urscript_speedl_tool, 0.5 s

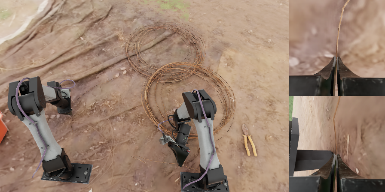R 204 895 178, -38 28 -88, -32 85 41, 1. L -436 937 480, 2 96 28, 98 -7 16, 2. Camera 1157, 2 84 55, 100 -3 0

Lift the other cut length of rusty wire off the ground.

speedl(in_tool([0.000, 0.000, 0.000, 0.00, 0.00, 0.00]), a=5) # right
rq_move(255) # right
speedl(in_tool([0.017, 0.003, -0.063, 0.00, 0.00, 0.00]), a=5) # left
rq_move(255) # left
